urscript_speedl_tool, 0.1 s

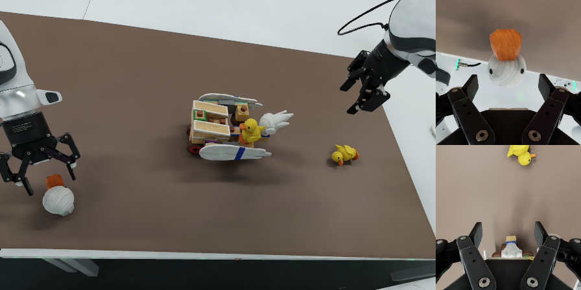R 408 484 469, -10 99 0, 0 0 -100, 72. L -261 633 252, 34 71 -62, 88 -1 48, 84. Camera 714, 14 84 53, 99 -16 0

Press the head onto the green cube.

speedl(in_tool([0.000, 0.000, 0.000, 0.00, 0.00, 0.00]), a=5) # right
rq_move(45) # right
speedl(in_tool([0.000, 0.000, 0.000, 0.00, 0.00, 0.00]), a=5) # left
rq_move(11) # left
